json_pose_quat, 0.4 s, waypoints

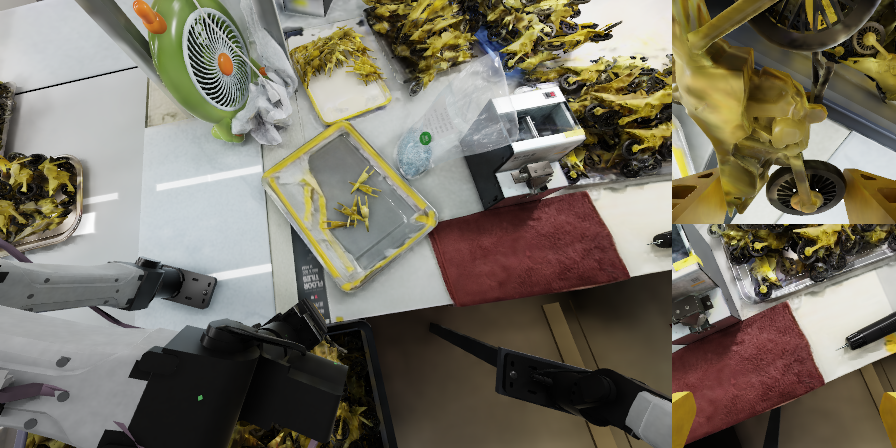R 280 -443 303, 47 -1 -88, 0 -100 1, 94. L -10 84 98, 5 -4 -100, -77 63 -6, 56. Camera 78 2 540, 24 13 -96, 23 -97 -7
{"right": {"position": [0.280, -0.443, 0.303], "rotation": [0.005, 0.970, 0.001, 0.241], "gripper": 0.094}, "left": {"position": [-0.010, 0.084, 0.098], "rotation": [0.012, -0.427, 0.904, -0.029], "gripper": 0.056}}

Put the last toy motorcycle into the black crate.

{"right": {"rotation": [0.005, 0.970, 0.001, 0.242]}, "left": {"position": [-0.105, 0.089, 0.085], "rotation": [0.010, -0.440, 0.898, -0.015], "gripper": 0.015}}
